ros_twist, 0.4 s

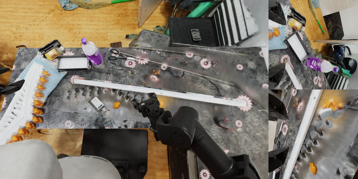R 351 -195 143, 52 21 -83, -38 92 0, 67. L 413 390 253, 71 -43 -57, -53 -85 -3, 92. Camera 194 -162 854, 26 1 -96, 4 -100 0

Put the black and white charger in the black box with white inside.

right_twist: {linear: {x: 0.000, y: 0.000, z: 0.000}, angular: {x: 0.00, y: 0.00, z: 0.00}}
right_gripper: {position: 0.068}
left_twist: {linear: {x: 0.098, y: -0.269, z: -0.012}, angular: {x: 0.23, y: -0.08, z: -0.78}}
left_gripper: {position: 0.092}
